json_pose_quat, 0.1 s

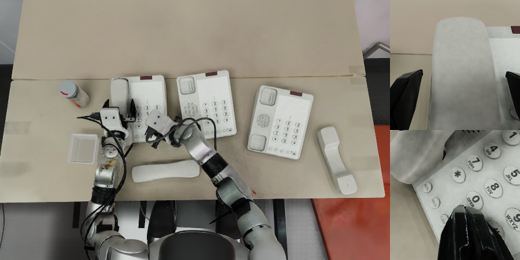R 330 159 35, 23 74 -63, 92 -38 -12, 0. L 402 255 71, 96 8 -28, 8 -100 -1, 70. Camera 147 14 863, 22 1 -97, 5 -100 0
{"right": {"position": [0.330, 0.159, 0.035], "rotation": [0.281, -0.764, -0.481, -0.326], "gripper": 0.000}, "left": {"position": [0.402, 0.255, 0.071], "rotation": [0.027, -0.799, -0.030, -0.600], "gripper": 0.070}}

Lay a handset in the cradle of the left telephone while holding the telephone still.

{"right": {"position": [0.331, 0.159, 0.042], "rotation": [0.276, -0.771, -0.479, -0.316]}, "left": {"position": [0.398, 0.254, 0.084], "rotation": [0.026, -0.800, -0.031, -0.599]}}
